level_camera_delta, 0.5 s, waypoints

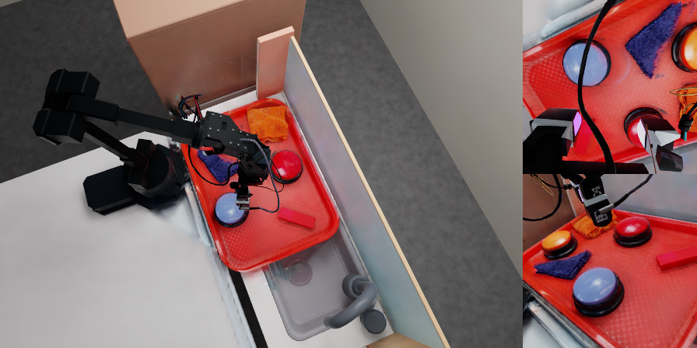R -29 688 189, 1 100 -5, 3 5 100, 55. Camera 831, 0 96 27, 100 0 0

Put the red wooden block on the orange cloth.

R547542483504520502500
